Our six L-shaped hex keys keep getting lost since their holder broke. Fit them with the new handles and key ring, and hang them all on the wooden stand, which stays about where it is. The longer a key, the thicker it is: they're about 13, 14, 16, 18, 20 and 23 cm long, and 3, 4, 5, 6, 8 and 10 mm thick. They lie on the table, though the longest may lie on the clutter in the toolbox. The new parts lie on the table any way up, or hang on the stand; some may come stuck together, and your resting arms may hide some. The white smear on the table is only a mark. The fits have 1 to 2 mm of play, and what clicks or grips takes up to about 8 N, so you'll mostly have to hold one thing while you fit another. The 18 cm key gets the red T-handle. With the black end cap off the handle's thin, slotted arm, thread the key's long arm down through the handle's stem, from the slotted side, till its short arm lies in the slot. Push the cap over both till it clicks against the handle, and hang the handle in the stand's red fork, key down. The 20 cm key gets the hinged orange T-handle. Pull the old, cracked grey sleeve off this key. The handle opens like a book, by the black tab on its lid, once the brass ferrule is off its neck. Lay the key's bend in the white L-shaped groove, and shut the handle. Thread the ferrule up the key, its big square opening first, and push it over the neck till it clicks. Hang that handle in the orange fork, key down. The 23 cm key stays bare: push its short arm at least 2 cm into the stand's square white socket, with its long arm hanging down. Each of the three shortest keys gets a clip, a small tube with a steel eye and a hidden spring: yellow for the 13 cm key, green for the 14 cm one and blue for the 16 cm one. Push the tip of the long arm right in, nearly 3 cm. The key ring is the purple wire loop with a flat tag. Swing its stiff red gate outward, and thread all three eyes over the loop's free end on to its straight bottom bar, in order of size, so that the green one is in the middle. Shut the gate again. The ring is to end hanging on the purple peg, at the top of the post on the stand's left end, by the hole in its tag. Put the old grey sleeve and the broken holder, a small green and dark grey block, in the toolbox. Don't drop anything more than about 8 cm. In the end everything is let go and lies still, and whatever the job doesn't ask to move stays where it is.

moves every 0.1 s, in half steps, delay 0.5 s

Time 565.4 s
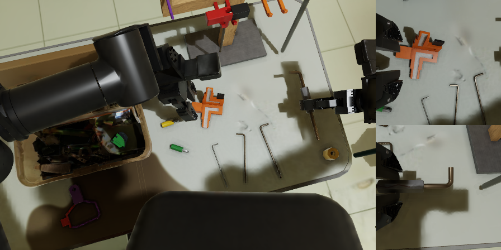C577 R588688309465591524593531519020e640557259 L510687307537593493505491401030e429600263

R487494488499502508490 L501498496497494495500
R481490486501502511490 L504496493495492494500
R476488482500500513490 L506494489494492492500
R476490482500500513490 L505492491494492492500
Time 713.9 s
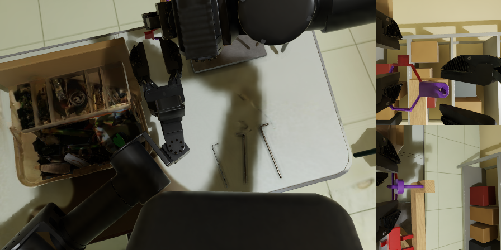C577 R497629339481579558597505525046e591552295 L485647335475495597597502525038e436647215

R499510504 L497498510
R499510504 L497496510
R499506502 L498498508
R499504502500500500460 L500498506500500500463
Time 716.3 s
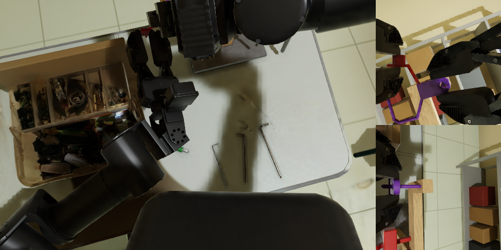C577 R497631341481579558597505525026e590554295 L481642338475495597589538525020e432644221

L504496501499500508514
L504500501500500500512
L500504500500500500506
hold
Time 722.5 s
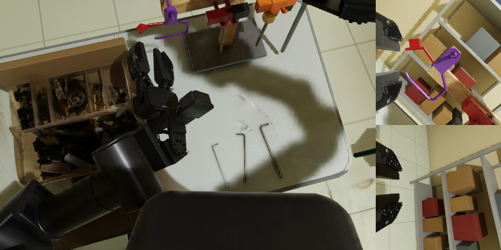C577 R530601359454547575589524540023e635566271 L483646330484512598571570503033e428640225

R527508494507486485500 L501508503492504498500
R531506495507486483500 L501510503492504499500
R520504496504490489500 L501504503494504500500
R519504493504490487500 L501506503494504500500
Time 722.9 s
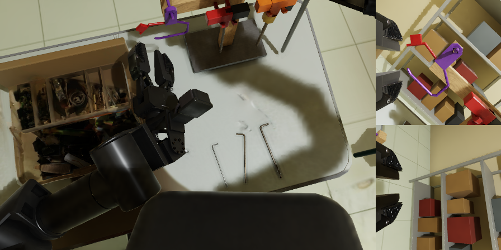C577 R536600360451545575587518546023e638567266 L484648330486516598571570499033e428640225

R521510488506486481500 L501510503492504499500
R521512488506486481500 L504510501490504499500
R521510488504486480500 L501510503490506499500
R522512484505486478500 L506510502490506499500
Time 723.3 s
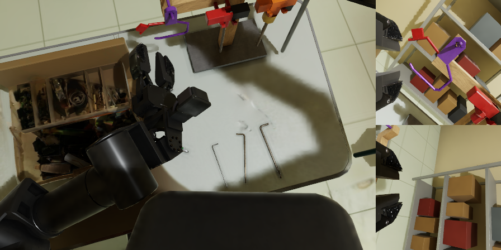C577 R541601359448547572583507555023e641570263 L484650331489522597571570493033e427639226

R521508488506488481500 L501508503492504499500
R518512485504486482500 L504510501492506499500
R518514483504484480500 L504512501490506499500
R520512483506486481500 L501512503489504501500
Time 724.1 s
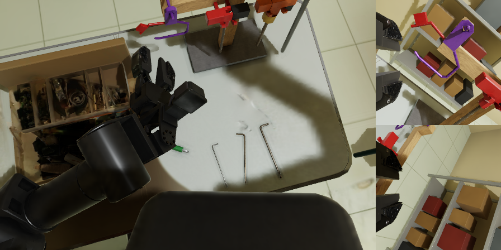C577 R549605354449556565569482570023e643570260 L485656330495535594570568478033e425637228

R516512484504488482500 L503510497492504499500
R513510485505488483500 L504506499492504499500
R511510487504490487500 L502506501494504500500
R510510488502492488500 L504504501494504500500e489480515
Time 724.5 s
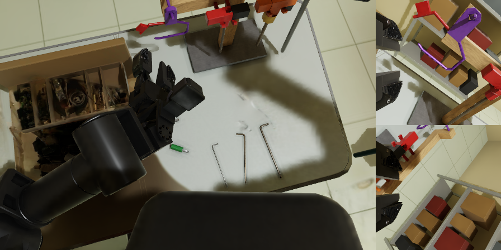C577 R553607352450560562558469576023e643570258 L486659330499542591569566470033e424635230

R512510489502492488500 L504504499494504498500e486478517
R509510490501492490500 L502502501496502499500
R507510490501492490500 L500504500496502501500
R507510490501494490500 L503506499
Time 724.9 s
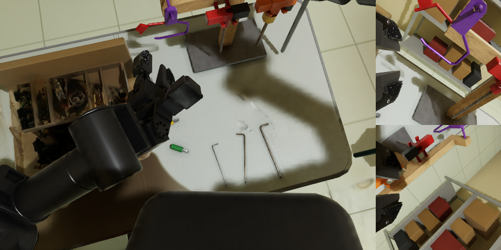C577 R557609349453564560546460579023e644571257 L486662329501548588568564465033e423633232

R507508490501494492500 L504502501496502499500
R506508494500496494500 L504502499e489482513
R506508494502496494500 L504500501498502499500e487478515
R506508494502494494500 L502502501497504501500
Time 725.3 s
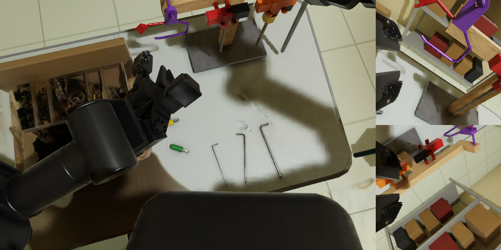C577 R559611348454567559538455581023e645572256 L486663329503551586567563461033e421631234

R505510491500494494500 L503504499496504499500
R505510491501494492500 L503502497496502499500
R505510491501494492500 L503502499496502499500
R505512491500496494500 L504502499e494484513
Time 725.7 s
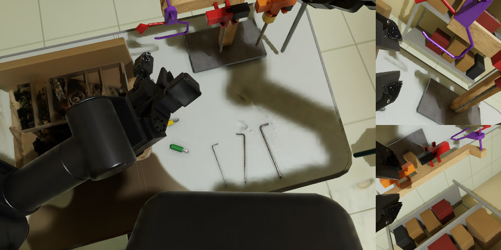C577 R560611347456568558533452581023e645573255 L486664329504553585567562459033e420629235

R505512491500494494500 L502502501496502499500e491480514
R507512490501494492500 L501504498
R504510493500496494500 L502500501497502501500
R500508494
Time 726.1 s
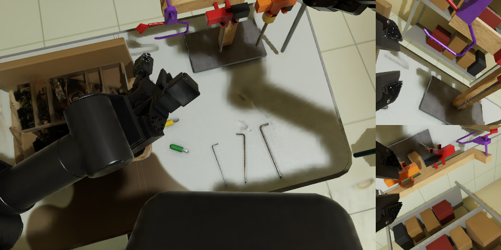C577 R562612346457570557527449582023e646574254 L486665328505555583566561456033e419627236

R501506496 L504498501
R499504497 L506498500
R501504498 L505498497
R501504498 L503498499
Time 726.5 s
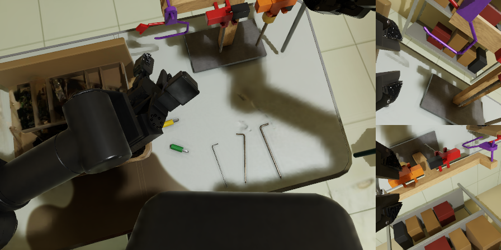C577 R563613345458571557522447582023e646575253 L486666328506557582566560454033e418625237

hold
hold
hold
hold
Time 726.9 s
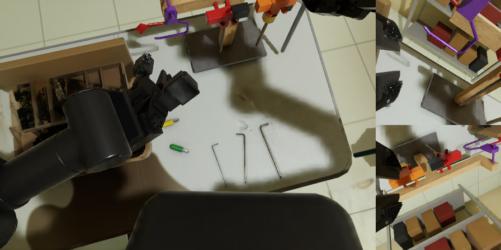C577 R563613344459571556521447582023e646575253 L486666328506558581565560453033e418624238

R505508491502492492500 L501506498496502499500
R511516485505486485500 L502512494490504499500
R509520480504484482500 L499514496489504501500
R503522478501482484500 L499512496491504501500
R501522477501482484500 L500512494492504499500
R503524476503482484500 L501514490489504501500e488474513
R500518481501488490500 L497510495493502502500e489474513
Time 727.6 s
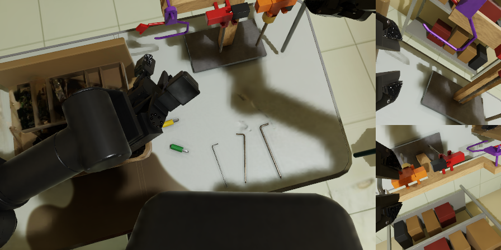C577 R564614344460572556516445582023e647576252 L487667327508560580565558451033e418624238

R497520482501488492500 L496506499496502501500
R497518482501484490500 L498512493494504500500
R497524476500484487500 L499514491491504501500
R496522480502486488500 L497510495493502502500
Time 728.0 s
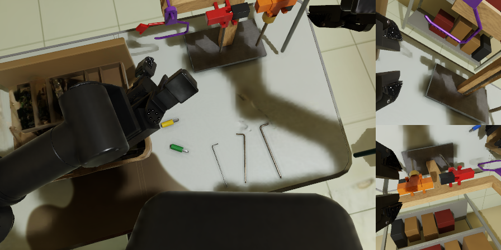C577 R566618340463576553499442582023e648579249 L488670326510565575563554444033e417622239

R492522479501484490500 L499510496494502500500e493480508
R494522479499484491500 L501510492494504500500e491476510
R494524479499486491500 L496510492493504502500
R494522479501486492500 L498510493492504499500
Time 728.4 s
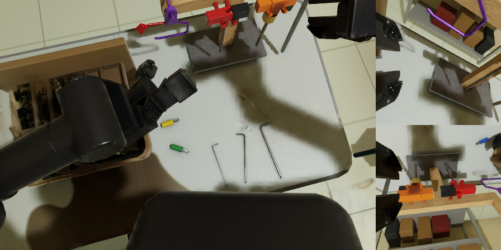C577 R566622336464578551486442580023e648581246 L488671324512569571562551440033e416618241

R493518483500488494500 L497508495494502500500
R493518483500490494500 L495508496496500501500
R491520482501488492500 L498510493496502501500
R488522477499486491500 L500510494494504500500e495482509
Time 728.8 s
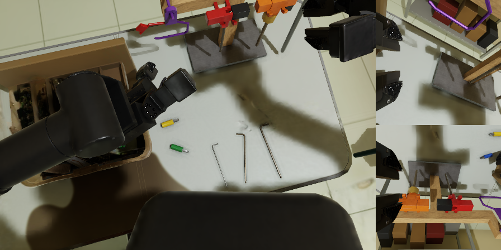C577 R565626332465581547474443578023e649582245 L488673323513572568560549436033e415615243

R490522480498486493500 L497508495493502502500e495478509
R488522479498486493500 L495508494495502503500
R494516487499490496500 L499506496
R492514487499490496500 L499506496496502499500
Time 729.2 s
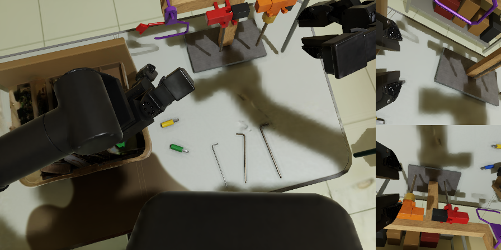C577 R564630329465582545464444575023e649583244 L488675322515575564559545433033e414614244

R490518484499490496500 L497506495496502501500
R489522482498488493500 L495506496496502501500
R486522479498486493500 L498508493494502500500
R485522481500486494500 L497508495
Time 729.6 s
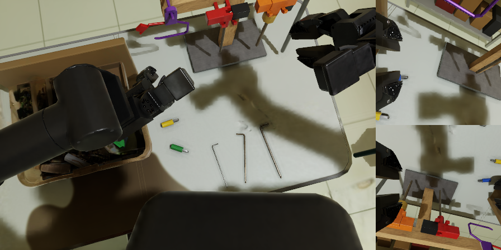C577 R562634325466584541455447572023e649583244 L488676320516578561557543430033e414611245

R489520482499488496500 L498508493496502501500e496484507
R487520481497488495500 L499510491494502500500e495480509
R486520483497488495500 L495508494495502503500
R487520481497488495500 L495508494496502501500
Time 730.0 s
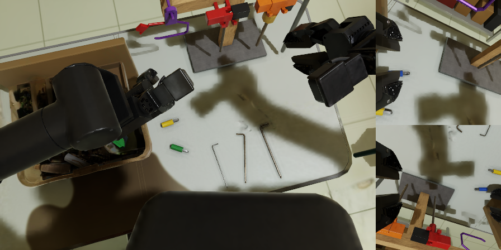C577 R560638322466586538448449568023e649583244 L488677319517580558556540428033e413610245

R489520482500488494500 L501508492494502500500
R489522482500488494500 L497508495496502501500
R488522479497488495500 L500508494496502501500
R487520481497488495500 L498508493496502501500
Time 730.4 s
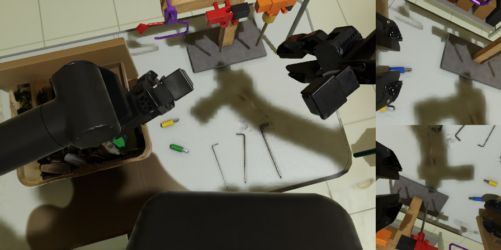C577 R558642319466588535440452564023e649583245 L488678317518582555555538425033e413608246

R487520481498488493500 L499508491494502500500
R487522481498488493500 L498508493494504500500
R488522479497486495500 L498508493496504501500
R488522479497486495500 L497506495496502501500
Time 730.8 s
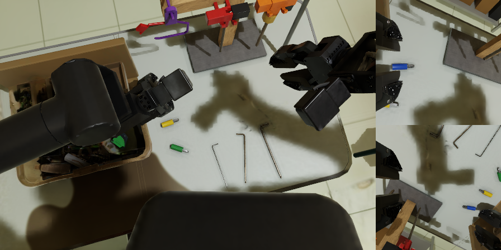C577 R556646315467589532433455559023e648582247 L488680316519584551554535423033e413607247

R488520484499488496500 L498508493e500486506
R488520484499488496500 L498508493496502501500e499484508
R487522481497488495500 L496508492495502503500
R487522481498488493500 L495506494495502503500
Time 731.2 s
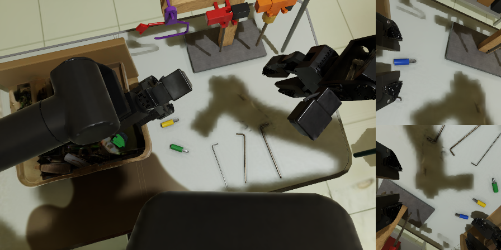C577 R553650311469591528427458554023e647581250 L489681314520586547552532420033e413606247

R486522483500488494500 L501508492494502500500
R487522481499488496500 L501508492494502500500
R487520481497488495500 L498508493
R487520481497488495500 L498508493496504501500
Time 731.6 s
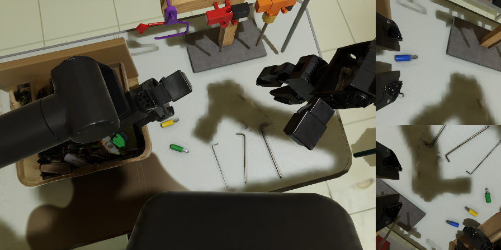C577 R551654308470592524421462548023e646581253 L489682312521587544550529419033e413604248

R488520484500488494500 L499508491494504500500
R489522482498488493500e490512518 L497506495
R490522480497488495500e490514518 L498508493496502501500
R487522481499488496500 L499510491494502500500
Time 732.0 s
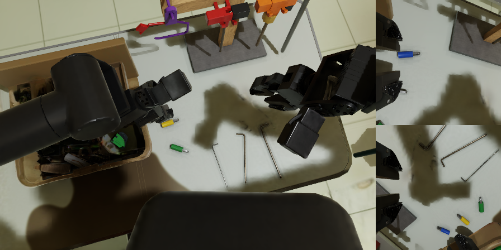C577 R548658304472594521416465541023e644580257 L489683311521589540549526417033e413603249

R488520484499488496500 L497508495496502501500
R487520481497488495500 L500506494496502501500
R488520484498488493500 L501506492496502501500e502488507
R489522482498486493500 L499508491496504501500e502486507
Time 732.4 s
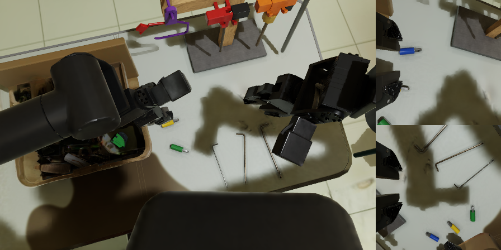C577 R546662300474595518411470534023e642581262 L489685309522590537547523415033e413603249

R489522482497488495500 L498508493496504501500
R491522482497488495500 L497508495496502501500
R490522484500488494500 L499506496496502501500
R490522484500488494500 L500508494496502501500
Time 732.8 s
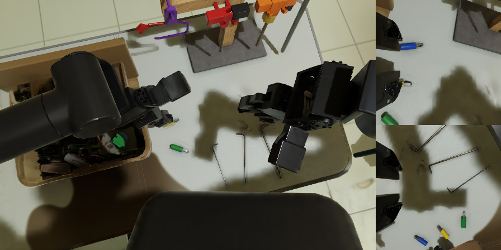C577 R544666297476596515408473527023e640582266 L489686307522592533546519413033e413602249

R489522482498488493500 L500508494496502501500
R489522482498488493500 L499508491495502503500
R489522482497488495500 L498508493495502503500
R489522482497488495500 L501508492494504500500
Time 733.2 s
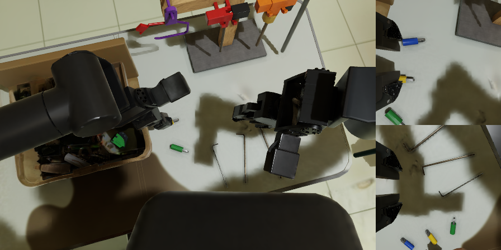C577 R541670293479597512405477519023e636583271 L489687306523593529544516412033e413600250

R490520484500488494500 L498508493494504500500
R490520484500488494500e479518519 L499506496
R488522484497488495500e479520519 L500506494496502501500
R486522483497488495500 L501508492
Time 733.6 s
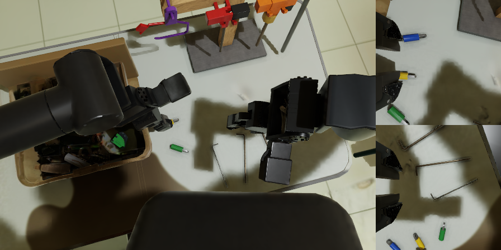C577 R539675290482598509402481511023e632584276 L489688304523594525543513411033e414600251

R488520486500488494500 L500508494496502501500
R488520484500488494500 L498508493494502500500
R488520484497490495500 L499508496496504501500
R490522484497490495500 L499508496496502501500
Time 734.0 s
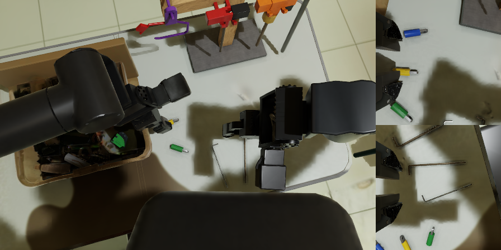C577 R537679286485599507401485503023e628586280 L489690302523595521541510409033e414599252

R491522482500488494500 L501508492496502501500
R491522482500488494500 L501508492496502501500
R488520484497488495500 L500508494496504501500
R492520487497490495500 L499506496
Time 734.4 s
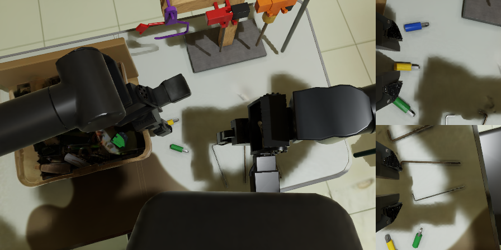C577 R534683283489599505401489494023e622588285 L489691300524596516539506408033e415599252

R492518487499490496500 L499506496497502501500
R494516487499492496500 L500506494496502501500
R495512490499492496500 L499504497
R494512492499492496500 L497502503
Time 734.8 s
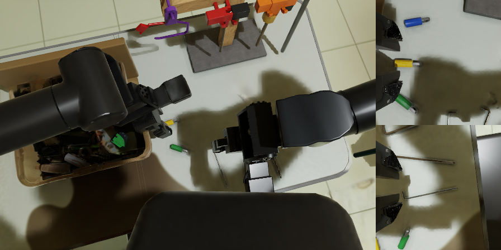C577 R532687279492600504401492486023e617590288 L489692299524596512538503407033e415599253

R494512492499494496500
R494512492499494497500
R496510492
R495508494501496498500
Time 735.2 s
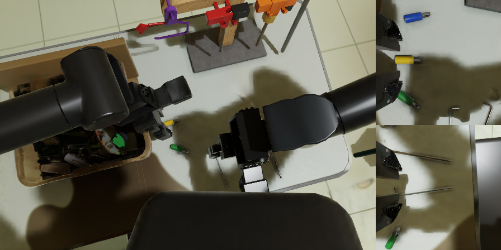C577 R530690276495600502402495480023e612592291 L489693297524597510536500407033e416598254

R495508494501496498500
R495508496499496497500
R497508497499496497500
R495508496501494498500e491512501
